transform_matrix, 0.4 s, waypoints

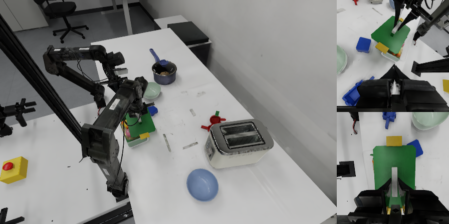R 184 -26 126, 1 24 -97, 100 -4 0, 14. L 128 143 143, 5 -71 -71, -84 -41 35, 0. Camera 123 -568 798, 24 58 -78, 92 -39 0
right matrix: 0.039 0.999 0.006 0.184 0.969 -0.040 0.245 -0.026 0.245 -0.004 -0.970 0.126; gripper: 0.014
left matrix: 0.539 -0.841 0.045 0.128 -0.578 -0.408 -0.707 0.143 0.613 0.355 -0.706 0.143; gripper: 0.000

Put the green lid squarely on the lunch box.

right matrix: -0.022 1.000 -0.003 0.158 0.967 0.022 0.255 -0.023 0.255 0.003 -0.967 0.130; gripper: 0.000
left matrix: 0.541 -0.840 0.043 0.128 -0.578 -0.409 -0.706 0.143 0.611 0.357 -0.707 0.143
